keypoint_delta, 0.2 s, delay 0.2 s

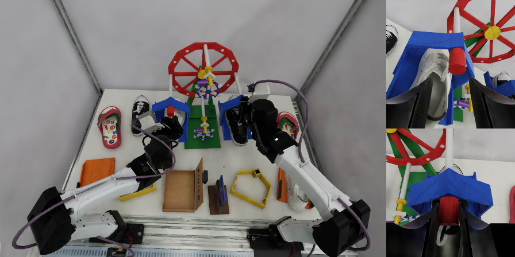R 212 621 527, -5 26 96, 100 -1 6, 26. L -73 636 471, -10 0 100, 84 -53 8, 50. Camera 931, 2 82 57, 100 -3 0

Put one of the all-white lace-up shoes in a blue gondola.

R500500500526499502474500498 L502495520509492498503501502
